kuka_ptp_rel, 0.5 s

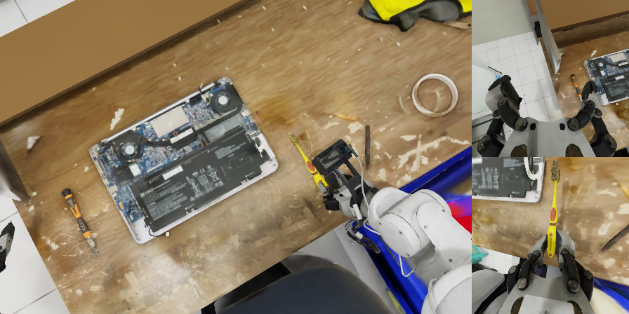R joints -129 -66 100 -135 -57 2 52, 259 -248 52, 56 24 -79, 14 -97 -19, 15. L joints 87 -74 -113 -118 56 -24 -64, 465 352 220, 82 -20 -54, -25 -97 -1, 120. Camera 212 -17 1142, 16 -9 -98, -48 -88 0

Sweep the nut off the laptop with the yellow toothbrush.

R: PTP_REL {A1 4.91, A2 15.84, A3 13.46, A4 19.01, A5 31.26, A6 -43.28, A7 -8.31}
R: GRIP(0.0)
